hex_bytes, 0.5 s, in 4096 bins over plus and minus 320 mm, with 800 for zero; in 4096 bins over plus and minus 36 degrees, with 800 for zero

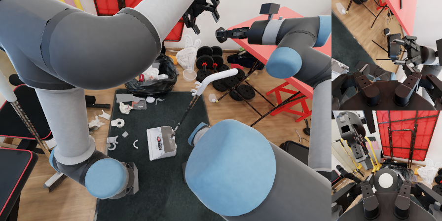R 286 292 550, -59 48 65, 79 19 58, 56. L 208 281 562, 69 59 -41, 48 -80 -36, 85. Camera 1173, 12 87 48, 99 -13 0

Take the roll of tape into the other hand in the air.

800800800800800800CF486282782F76C7FA7DC002
